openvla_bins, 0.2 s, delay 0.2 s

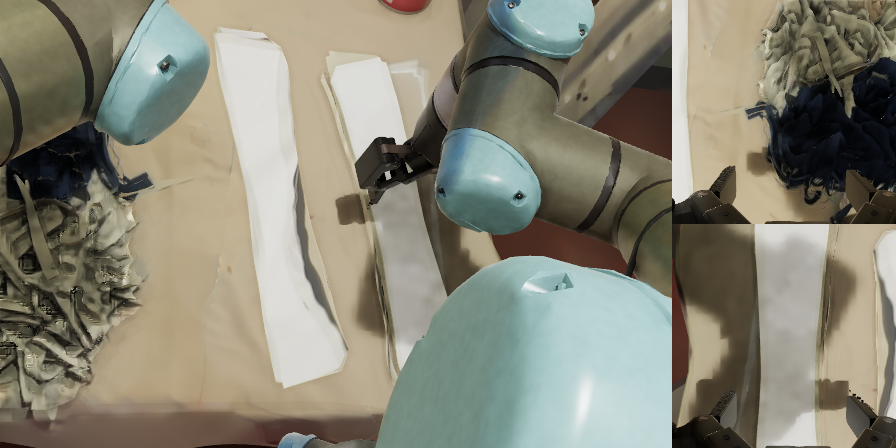R 80 -33 938, -25 40 88, -95 9 -31, 88. L -226 -143 783, -24 40 88, -95 9 -30, 87. Camera 858, 23 -40 -89

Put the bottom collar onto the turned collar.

128 128 128 128 128 128 255 128 128 128 128 128 128 255
